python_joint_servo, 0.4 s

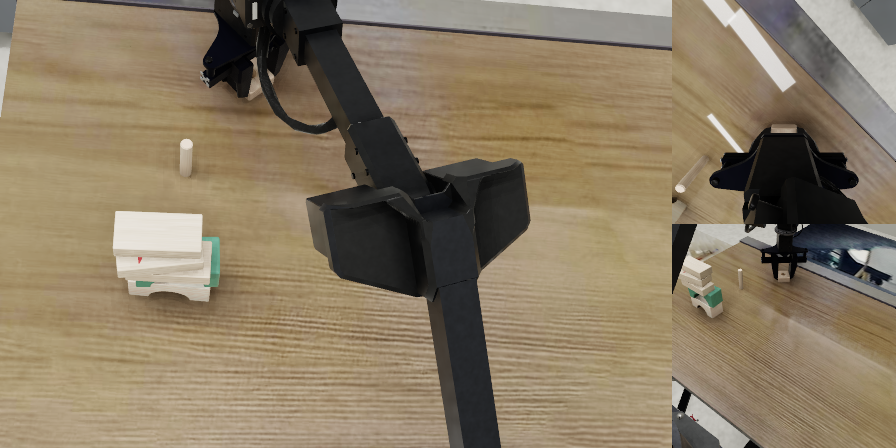R joints 16 54 -39 0 75 -25, 453 127 18, -1 -1 -100, 66 -75 0, 27. Camera 0 185 710, 41 -16 -90, -4 -99 15
arm.servo_j([0.278, 0.947, -0.685, 0.005, 1.304, -0.441])
arm.gripper.move(0.027)

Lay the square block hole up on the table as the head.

arm.servo_j([0.255, 0.806, -0.578, 0.005, 1.307, -0.385])
arm.gripper.move(0.017)
